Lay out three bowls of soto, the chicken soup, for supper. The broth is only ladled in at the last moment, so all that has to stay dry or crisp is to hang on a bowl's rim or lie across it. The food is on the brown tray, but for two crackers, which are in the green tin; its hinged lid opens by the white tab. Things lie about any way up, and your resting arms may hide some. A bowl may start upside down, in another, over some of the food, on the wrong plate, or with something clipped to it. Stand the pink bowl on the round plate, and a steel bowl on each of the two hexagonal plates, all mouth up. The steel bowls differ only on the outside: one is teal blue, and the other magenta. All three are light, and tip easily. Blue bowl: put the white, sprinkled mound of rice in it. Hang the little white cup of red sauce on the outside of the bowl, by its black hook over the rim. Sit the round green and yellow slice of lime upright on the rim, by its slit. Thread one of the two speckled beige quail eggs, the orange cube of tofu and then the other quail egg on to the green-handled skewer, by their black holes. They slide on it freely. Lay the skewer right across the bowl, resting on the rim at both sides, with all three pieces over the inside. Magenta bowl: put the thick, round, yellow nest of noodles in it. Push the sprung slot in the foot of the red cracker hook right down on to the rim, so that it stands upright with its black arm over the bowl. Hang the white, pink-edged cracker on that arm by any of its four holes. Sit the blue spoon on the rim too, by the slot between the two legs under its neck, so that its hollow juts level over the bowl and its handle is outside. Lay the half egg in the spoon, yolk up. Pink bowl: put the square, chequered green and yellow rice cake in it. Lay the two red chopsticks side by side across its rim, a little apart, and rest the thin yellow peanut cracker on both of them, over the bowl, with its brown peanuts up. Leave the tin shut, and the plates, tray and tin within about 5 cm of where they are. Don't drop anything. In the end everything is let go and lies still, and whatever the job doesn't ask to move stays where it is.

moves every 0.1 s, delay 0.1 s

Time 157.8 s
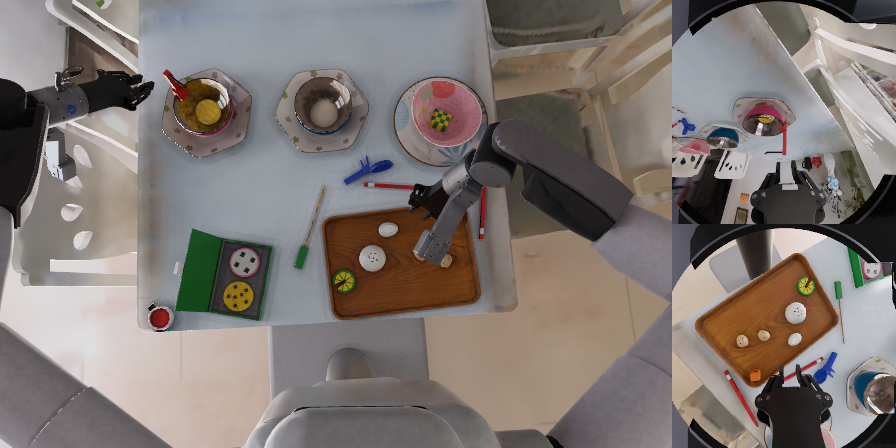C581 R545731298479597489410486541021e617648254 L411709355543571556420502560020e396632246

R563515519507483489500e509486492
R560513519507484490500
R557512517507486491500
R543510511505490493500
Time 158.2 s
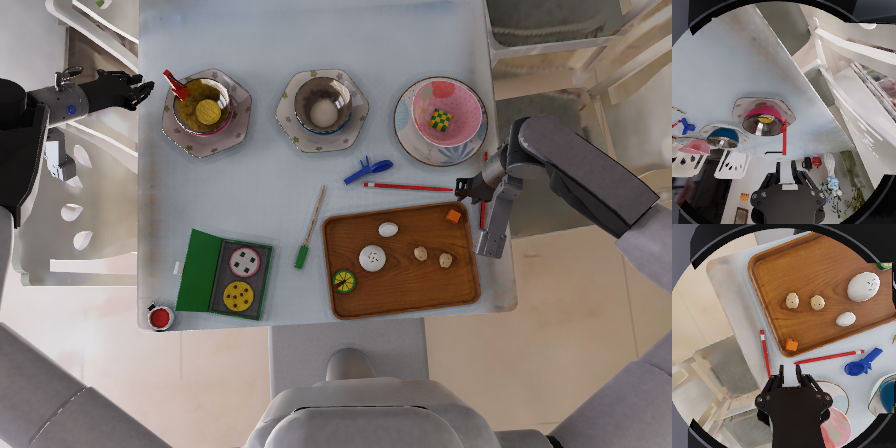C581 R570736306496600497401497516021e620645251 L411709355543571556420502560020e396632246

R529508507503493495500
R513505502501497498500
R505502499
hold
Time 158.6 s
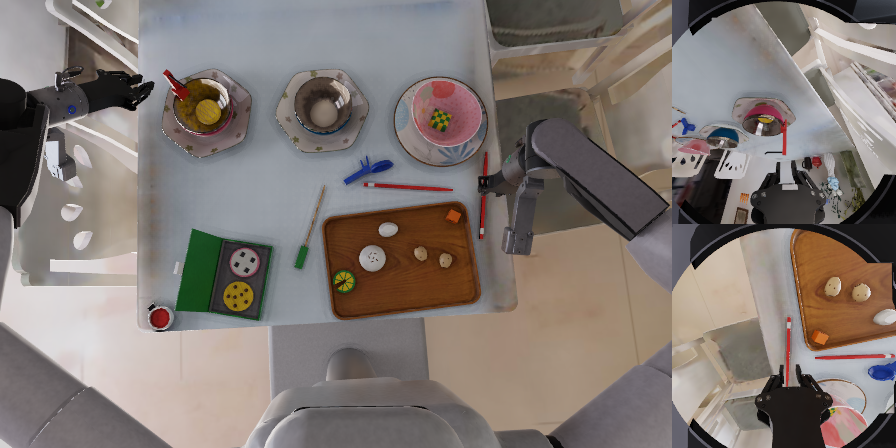C581 R577738308501600500401501510021e621645249 L411709355543571556420502560020e396632246

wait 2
R500512500
R500522502
R500525500
R499522499
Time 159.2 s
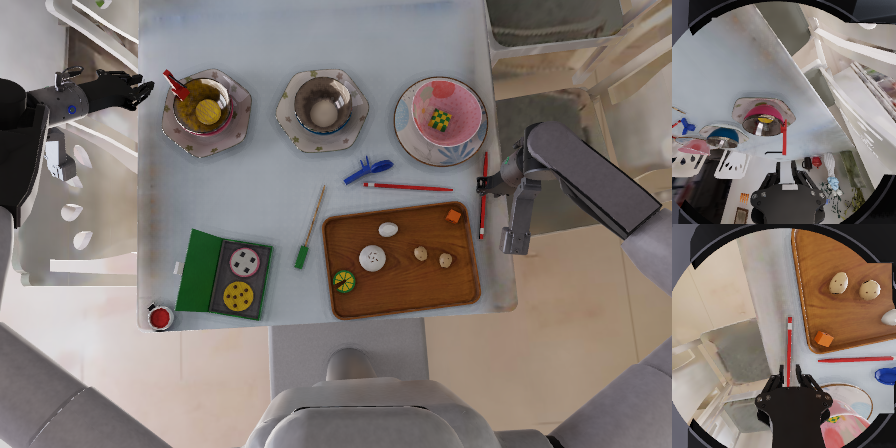C581 R577744309500600500401500510021e620647250 L411709355543571556420502560020e396632246

R499517499
R499512499
R500509499
R500507499
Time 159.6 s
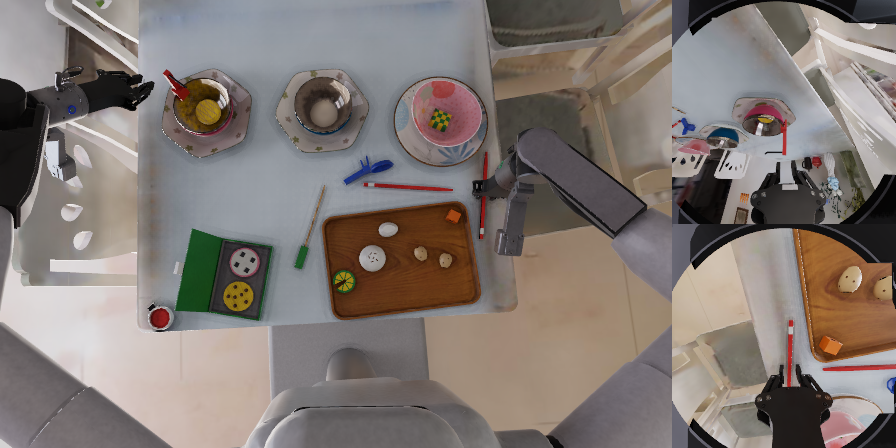C581 R577749309500600500401500510021e619649251 L411709355543571556420502560020e396632246

R499506500500500500488
R499505500500500500488
R499503500500500500482
R500501500500500500489
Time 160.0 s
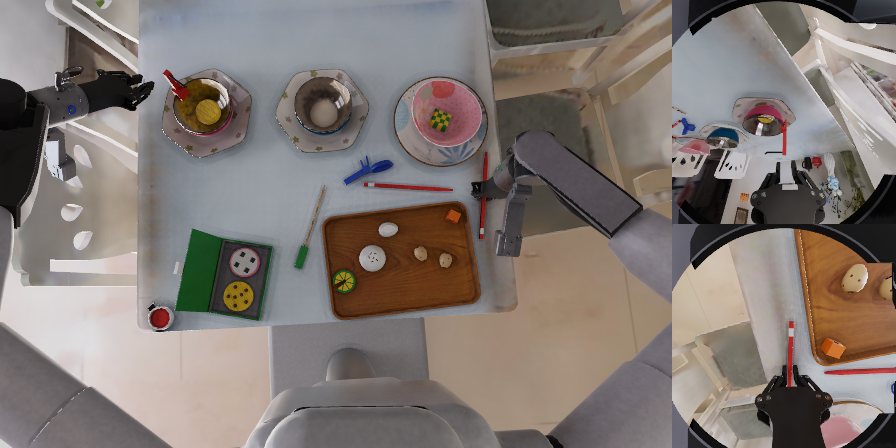C581 R577751308500600499401500510006e619650251 L411709355543571556420502560020e396632246

R500501500500500500495
R500501500500500500495
R500500500500500500495
hold
R499487501
R499474501
R497458508501501500495
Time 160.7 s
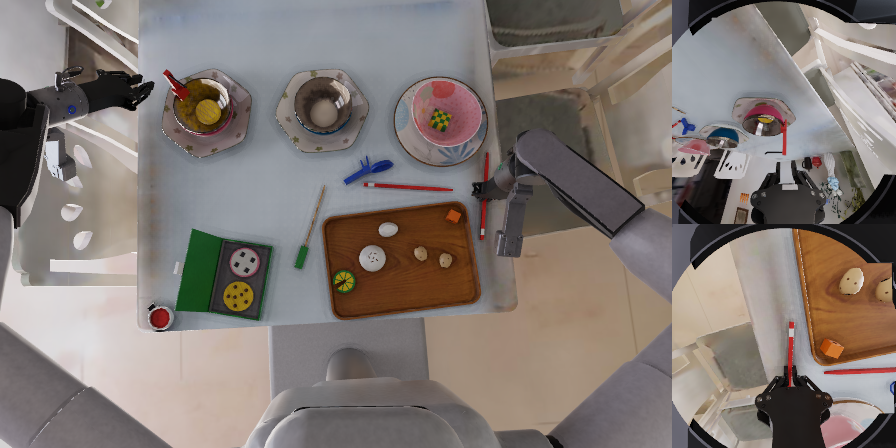C581 R577747308501600498401501511006e619648251 L411709355543571556420502560020e396632246

R494448514502503500495
R486447529502506500495
R480450540502510500495
R472468554502514500495
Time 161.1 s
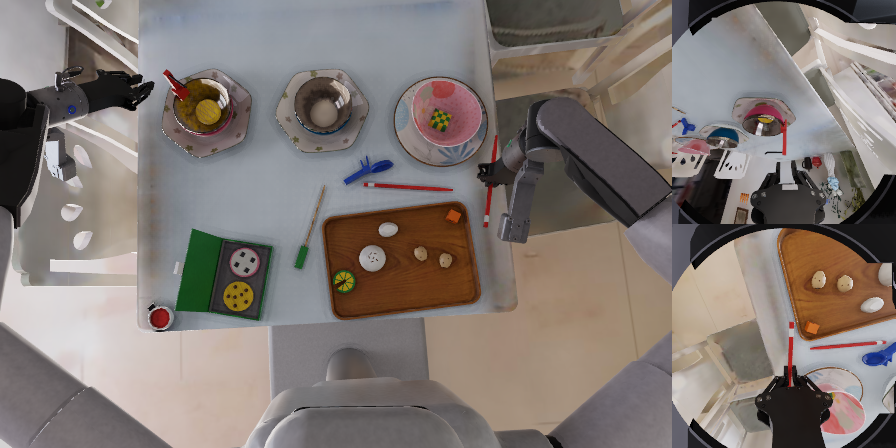C581 R573728316501600497402501520006e615643256 L411709355543571556420502560020e396632246

R469485562502516500495e453488544
R468497559501515500495e445492544
R472500557501514499495
R478506541501509499495
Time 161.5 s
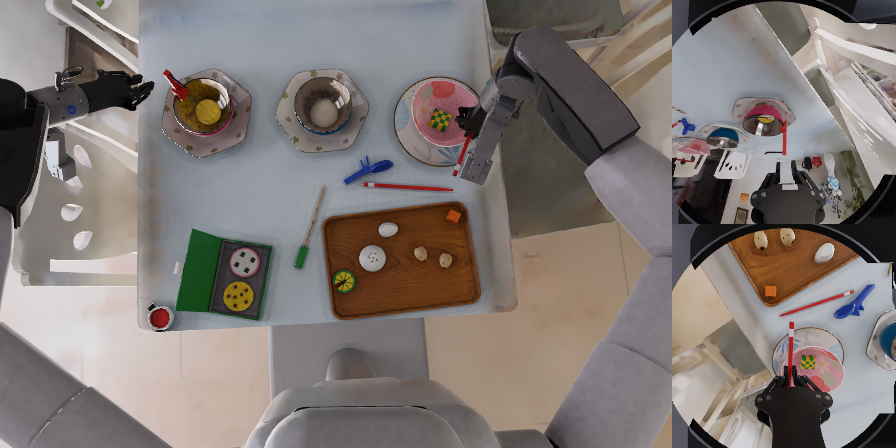C581 R561724340499600499409500542006e599641270 L411709355543571556420502560020e396632246

R484512526500503499495
R492509511e477500509
R496504503e491496504
R502499501
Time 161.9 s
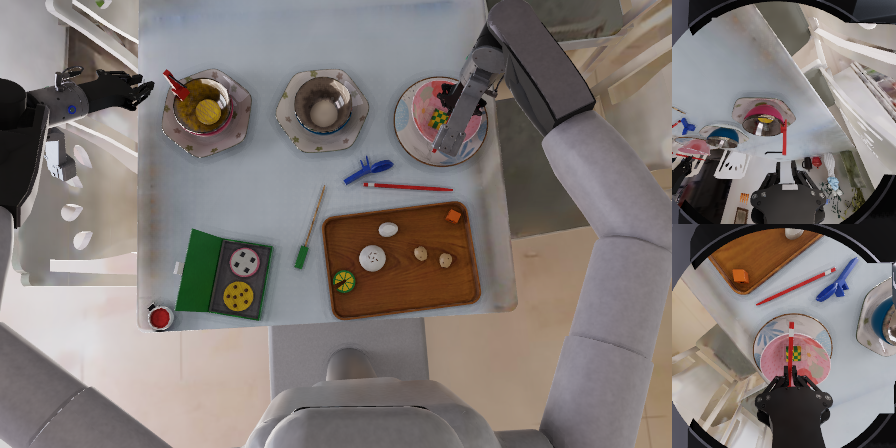C581 R557728346500600499411500545006e587642276 L411709355543571556420502560020e396632246

R500498502
hold
hold
hold
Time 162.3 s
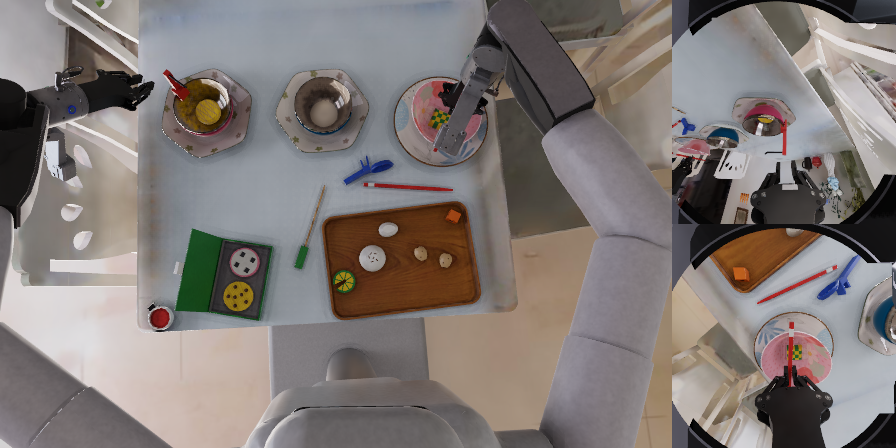C581 R557728346500600499411501545006e586642276 L411709355543571556420502560020e396632246

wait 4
R501506500
R502511499
R502514498
R501513499
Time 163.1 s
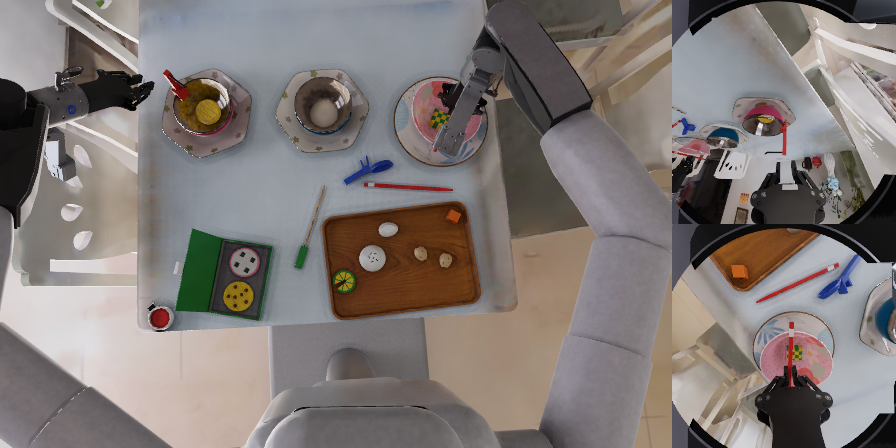C581 R558730346500600499410500545006e586642276 L411709355543571556420502560020e396632246

R500510499e495496502
R500508499e496493502
R504502501
hold
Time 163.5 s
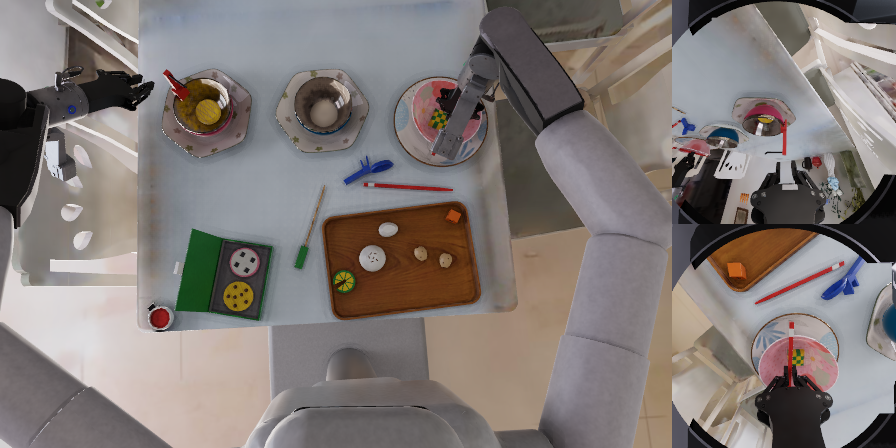C581 R558734346500600499410501545006e584642277 L411709355543571556420502560020e396632246

R499500500500500500514
R499500500500500500510
R500500500500500500507
hold
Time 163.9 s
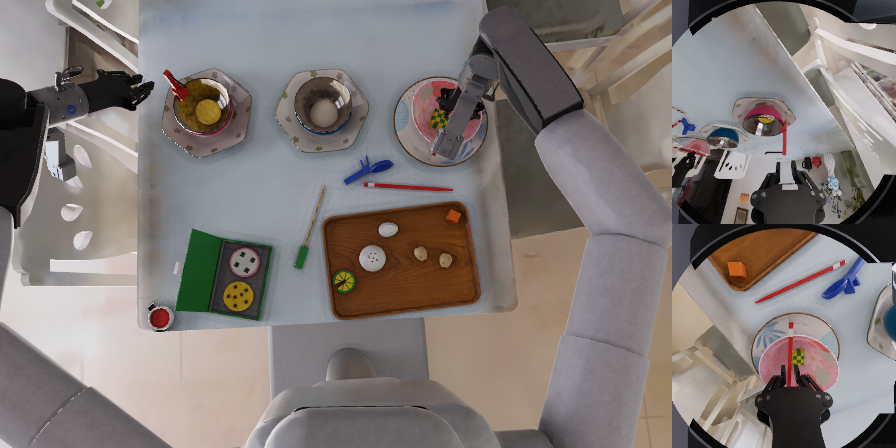C581 R558734346500600499410501544015e584641277 L411709355543571556420502560020e396632246

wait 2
R500491500
R500481500
R500471501
R500466501
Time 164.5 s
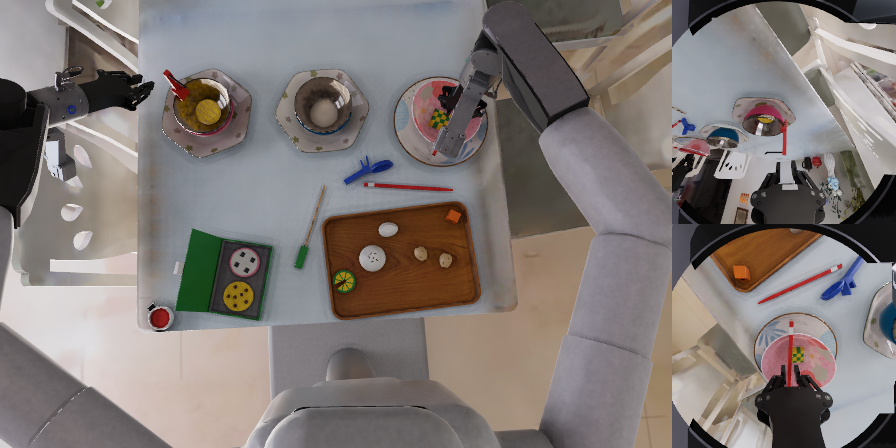C581 R558727346501600498410502544015e585638276 L411709355543571556420502560020e396632246

R499458501
R499453501501501501500e504468497
R491473491501513501507e509470494
R488496481502524498507
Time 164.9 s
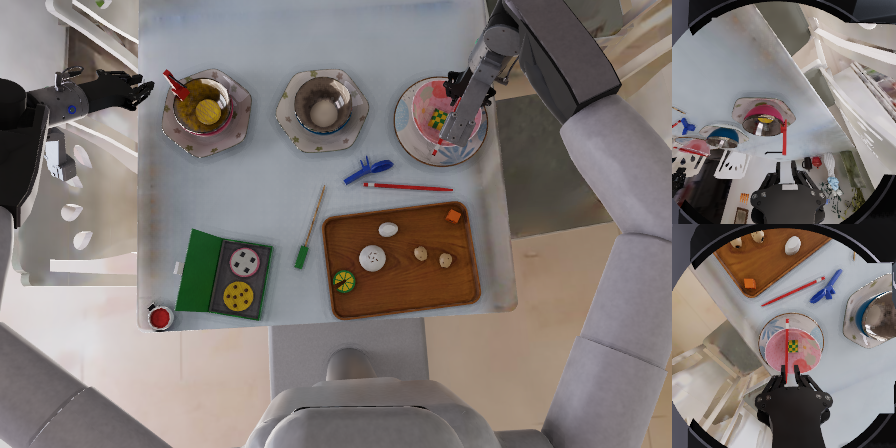C581 R556712345499600499415500552017e589630275 L411709355543571556420502560020e396632246

R482513470500527499500
R480517468499528500500
R480521468499528500500
R480524468500528500500e505498497
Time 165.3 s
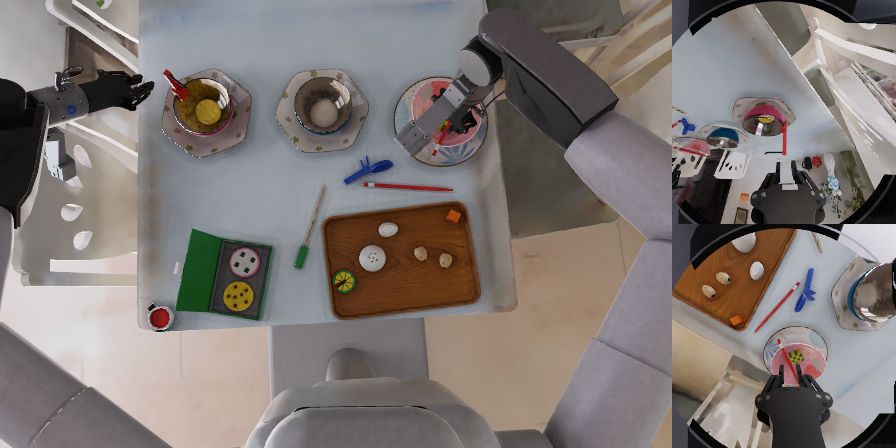C581 R548719333500600500445500583021e593627272 L411709355543571556420502560020e396632246

R481529467500528500500e503502499
R483530468499527499500
R481531468499527500500
R480532468499526501500
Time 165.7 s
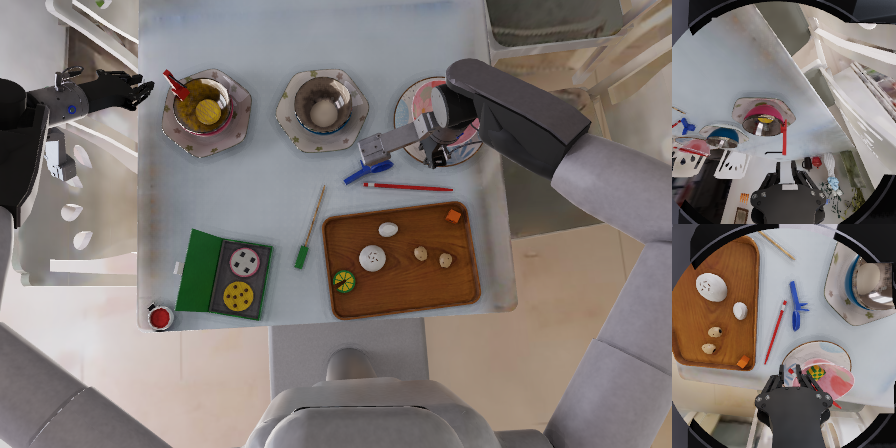C581 R540730321500600501485499599021e594630272 L411709355543571556420502560020e396632246

R484526474499519501500
R489519480499513500500
R494510489499507500500
R497504495
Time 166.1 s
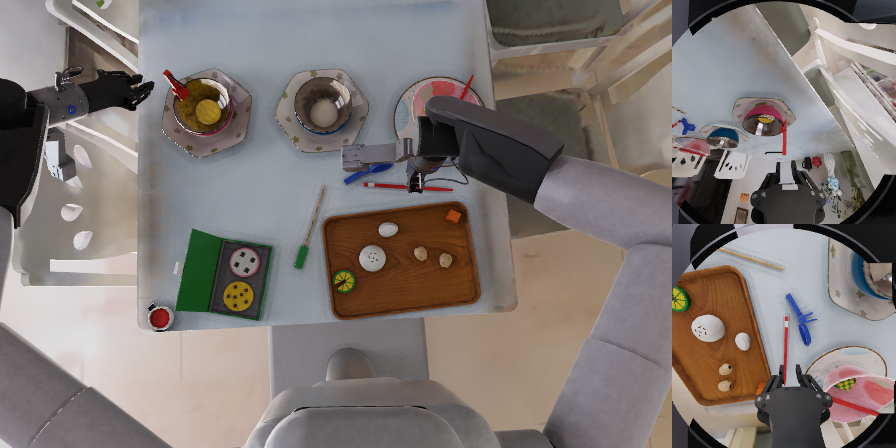C581 R535738314500600500506500600021e595637272 L411709355543571556420502560020e396632246

hold
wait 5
R501511499
R502522499
R501525498
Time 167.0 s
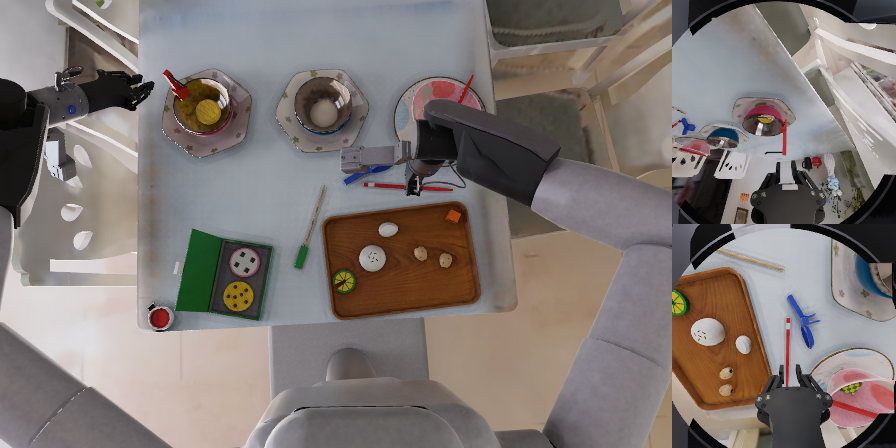C581 R536742314499600500507500600021e595640272 L411709355543571556420502560020e396632246

R500522498
R500517499
R501513499
R501509500
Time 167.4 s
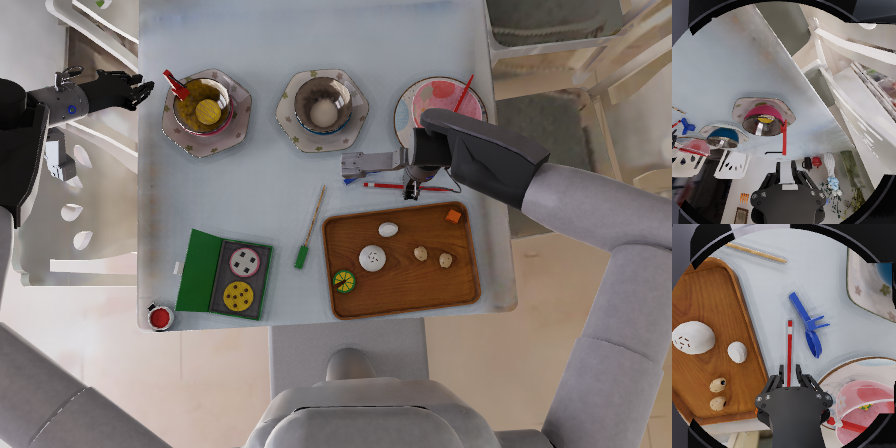C581 R536749313499600500507500600021e593644273 L411709355543571556420502560020e396632246

R500508500
R500506500500499500488
R500505499500499500488
R500503499500500500482
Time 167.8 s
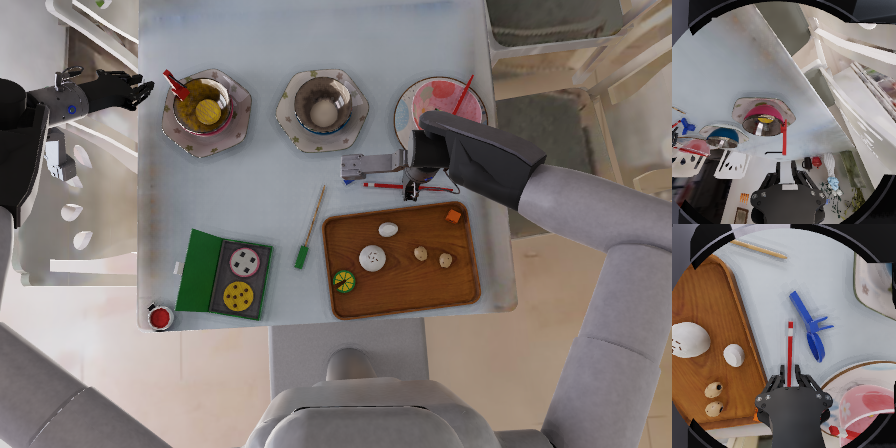C581 R536751313499600500506500600012e593645273 L411709355543571556420502560020e396632246

R500502500500500500488
R500501500500500500495
R500501500500499500495
R500501500500499500495
hold
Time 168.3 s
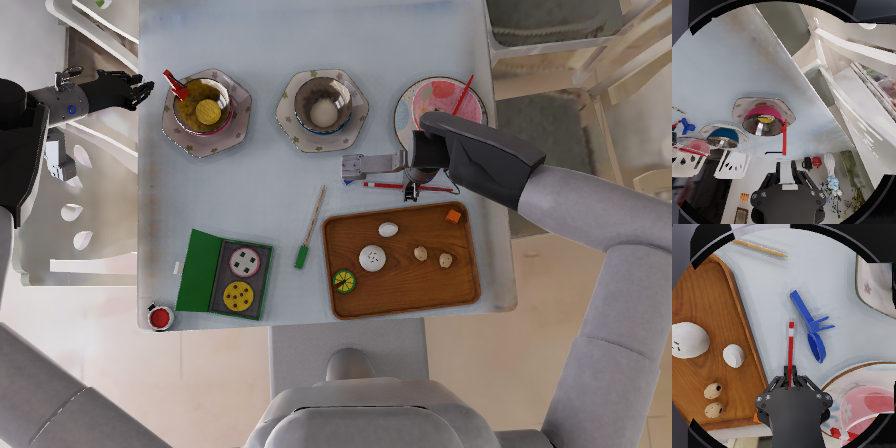C581 R536751313499600500506501600006e593645273 L411709355543571556420502560020e396632246

R500488500
R500475500
R502459507501495500495
R505450513501490500495
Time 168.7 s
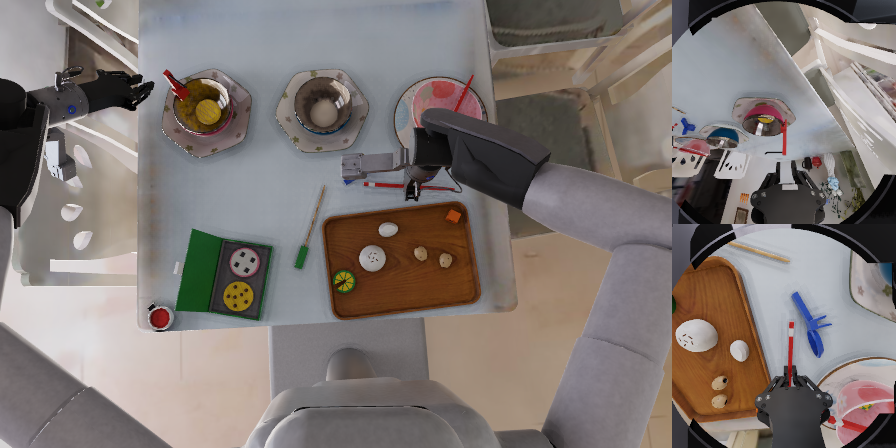C581 R536743313499600498503502600006e594640273 L411709355543571556420502560020e396632246

R508448523502482500495
R511451529502476500495
R514467532502473500495
R513481532502472500495
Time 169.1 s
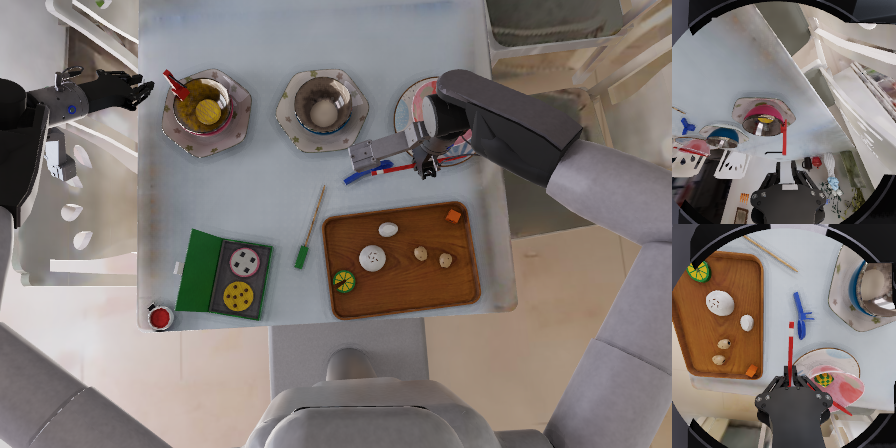C581 R539725323498600499469500595006e593629273 L411709355543571556420502560020e396632246

R514492529501473499495
R513496529500472499495
R513499528500472499495
R512501528500472499495
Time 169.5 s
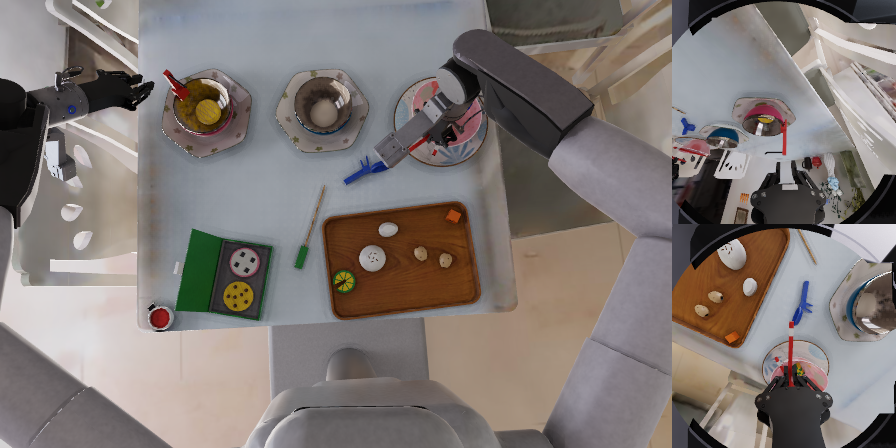C581 R544723334499600499432500573006e588628275 L411709355543571556420502560020e396632246

R513504529500473499495
R513506531500475500495
R512510527500485500495
R510513523500494500495
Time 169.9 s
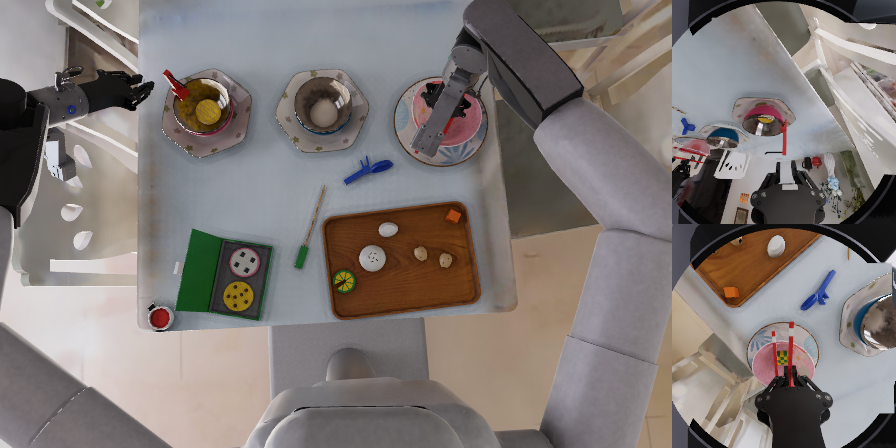C581 R550724346500600499411500546006e581632278 L411709355543571556420502560020e396632246

R504509511e483508504
R501504503e493500501
hold
hold
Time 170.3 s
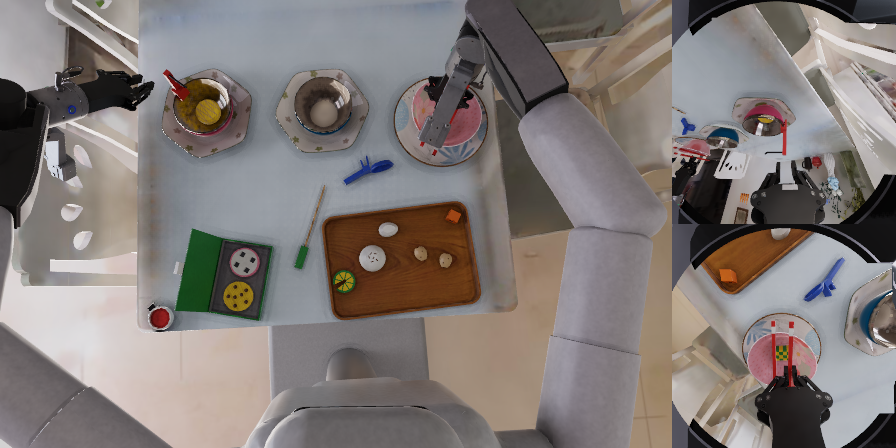C581 R551727349499600498410500545006e575636279 L411709355543571556420502560020e396632246

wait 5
R500506500
R501511501
R501514499
R501513498
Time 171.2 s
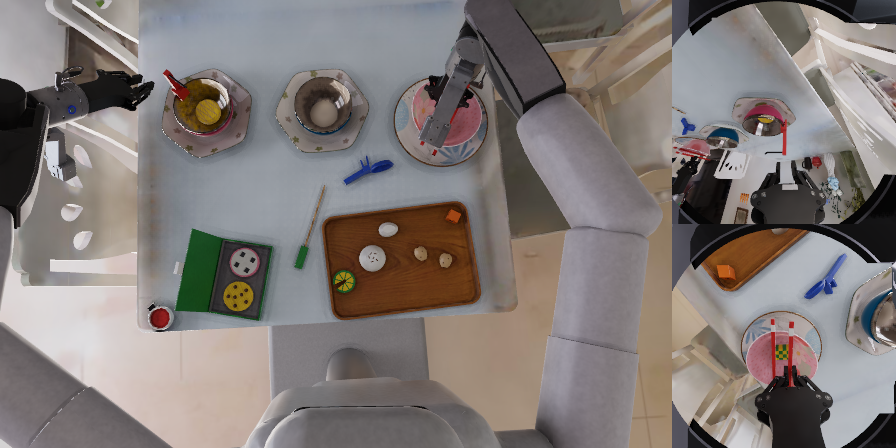C581 R551730350499600499410500544006e574637279 L411709355543571556420502560020e396632246

R500510498
R500508499
R500505499
R500503499
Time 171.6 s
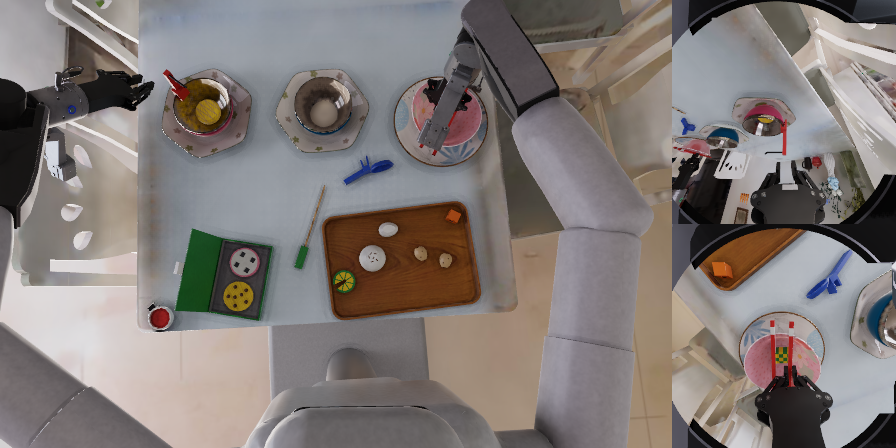C581 R551732350500600499410500544006e574639279 L411709355543571556420502560020e396632246

R500502499500501500514
R500501499500501500510
R500501499500500500507
hold
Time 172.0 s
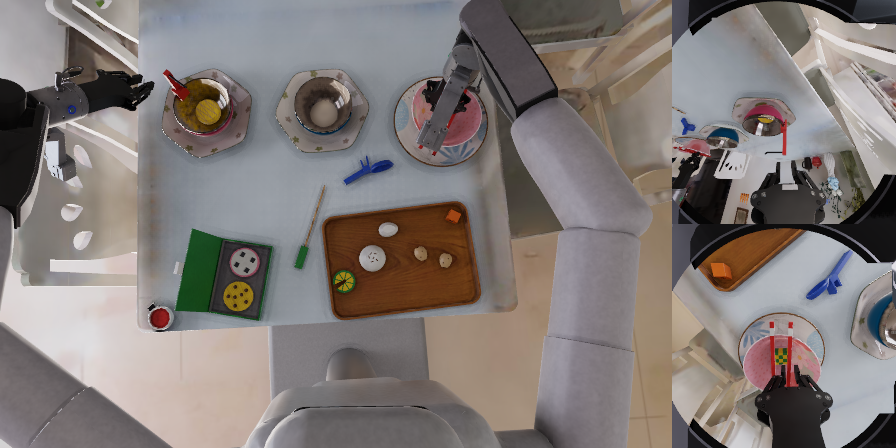C581 R551733349500600499410500544015e574639279 L411709355543571556420502560020e396632246

hold
hold
R500492500 L507493488499500501500
R500483500 L513486476498501502500
R500475501 L524488459492502506510
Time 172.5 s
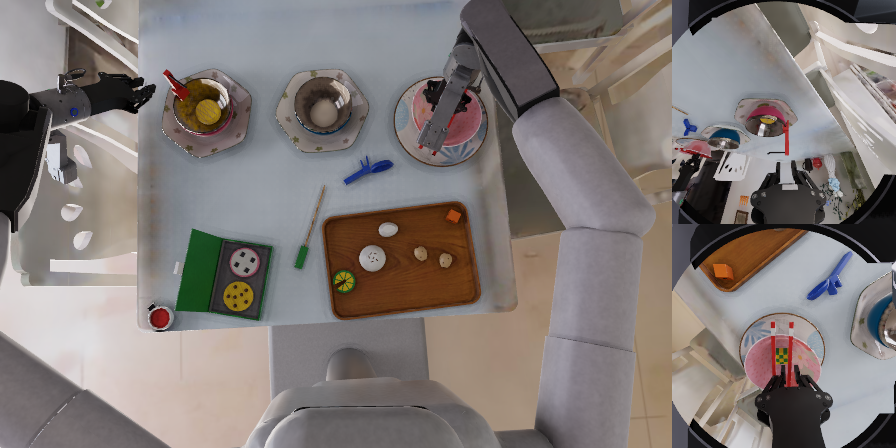C581 R551730349500600499410501544015e575637279 L413707350542573554420501560020e394629242

R500471501 L530493447487502511510
R499464501 L538494441485504513515e488489473
R499458501 L538495441485505514511e492494481
R499463502 L538495442485505513516
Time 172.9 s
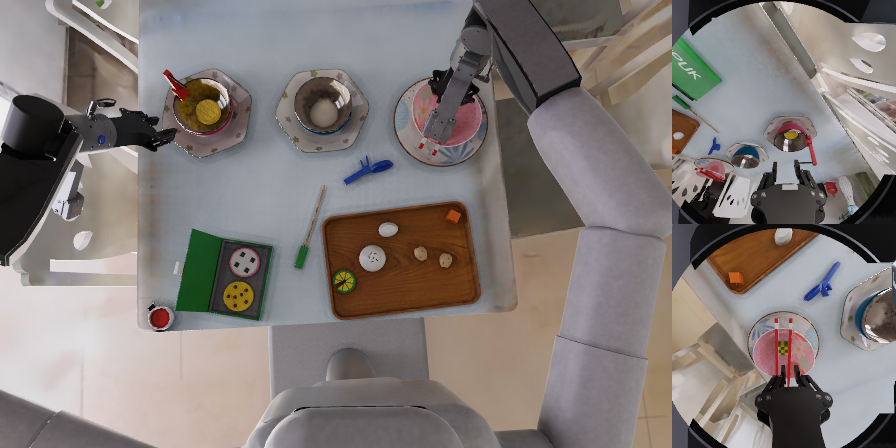C581 R551716349500600498410501544015e577630278 L424707326527590534421500562038e389623233

R499472502 L537496442485505514511
R499486501e496487499 L537497441485504514515
R498495501e494490500 L537497441485505514511
R502499501 L536503442484505514519
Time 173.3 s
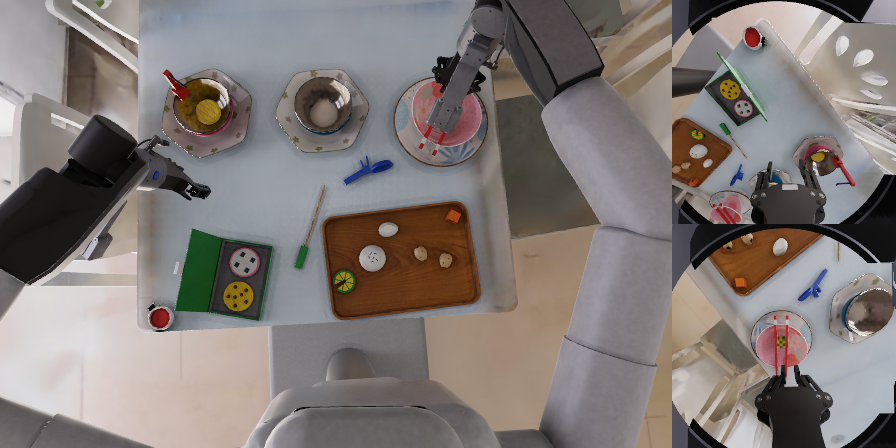C581 R551710349499600499411500545015e578625277 L439707301509599511424500565056e393616235

L530508443484505516514
L521527452486505516508
L517545461488504513500
L510558473490503510500
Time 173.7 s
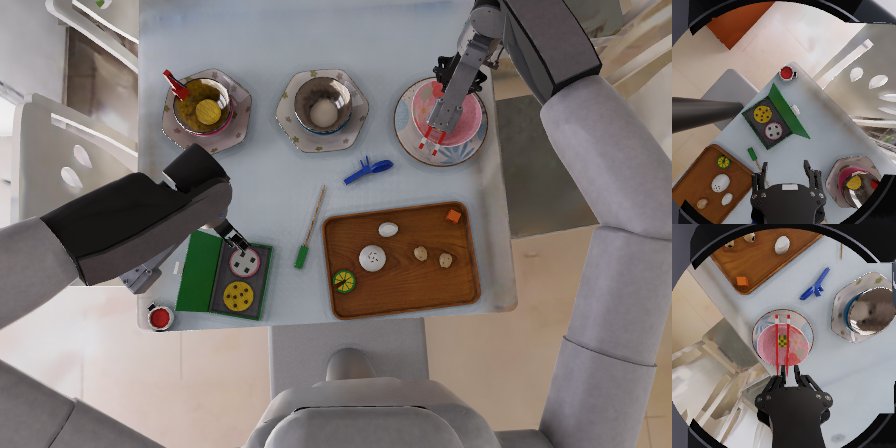C581 R551709349500600499411500545015e577624278 L451717282490599491427499569070e406608248

L506562481492503507500
L503549488495501504500e510540525
L502535490496500503500e501537514
L504518494
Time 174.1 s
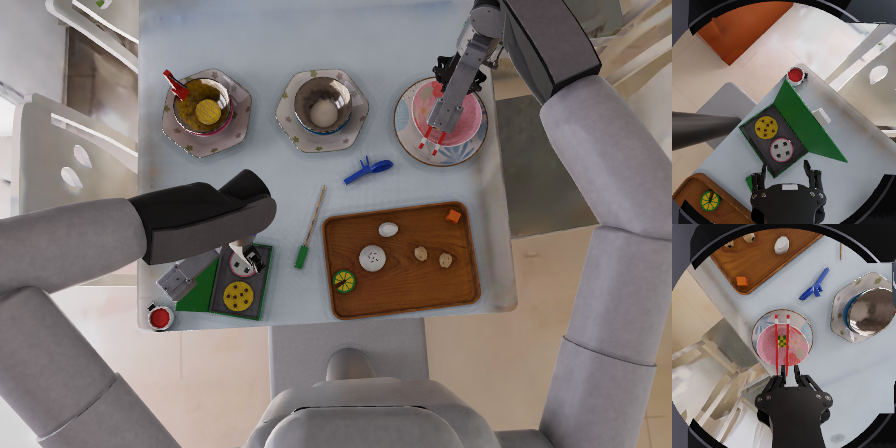C581 R551709349500600499411500545015e577624278 L452736277482597484429498570070e415615260

L503506497
hold
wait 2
L499511499
L497521497
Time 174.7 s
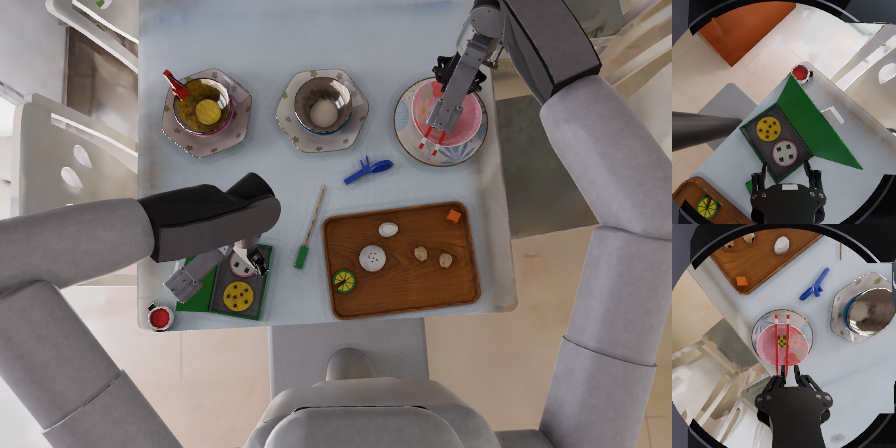C581 R551709349500600499410500545015e577624278 L452739276482597484429499570070e415621261

L496523494
L496521494e492523499
L497516495e491521498
L499511495
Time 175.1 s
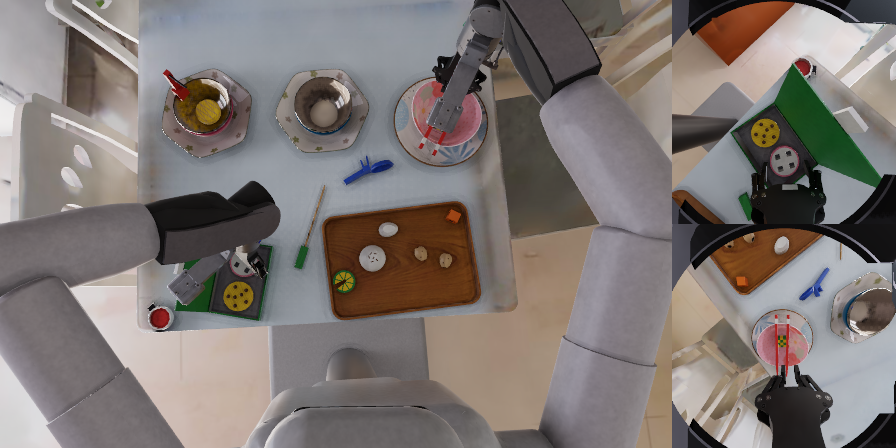C581 R551709349500600499410500545015e577624278 L451747275482597483429499570070e414627262

L499508497
L498507499
L499503500500500500493
L500500500500500500493
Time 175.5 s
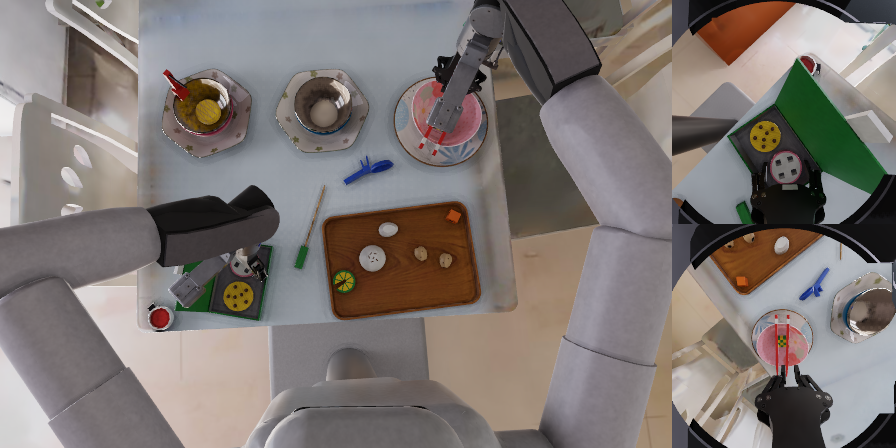C581 R551709349500600499410500545015e577624278 L451750274482597483429499571068e413630261

L500499500500500500460e495504497
L500499500500500500460e495505497
L501500498500499499460
L500500499500499500460
